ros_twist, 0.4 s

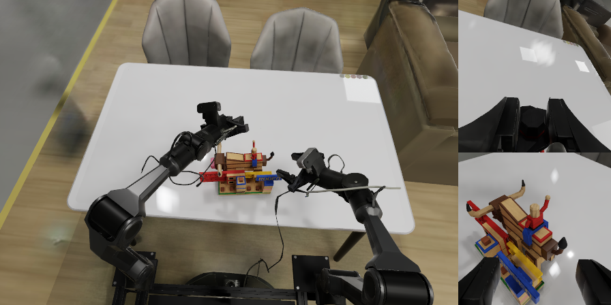R 310 -142 203, 52 68 -52, 78 -62 -3, 61. L 430 32 259, 77 -45 -45, -26 -87 42, 20. Camera -101 13 960, 51 4 -86, 7 -100 0

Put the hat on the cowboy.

right_twist: {linear: {x: -0.001, y: 0.000, z: 0.000}, angular: {x: 0.00, y: 0.00, z: 0.00}}
right_gripper: {position: 0.061}
left_twist: {linear: {x: -0.066, y: -0.091, z: -0.068}, angular: {x: 0.32, y: -0.48, z: -0.39}}
left_gripper: {position: 0.000}
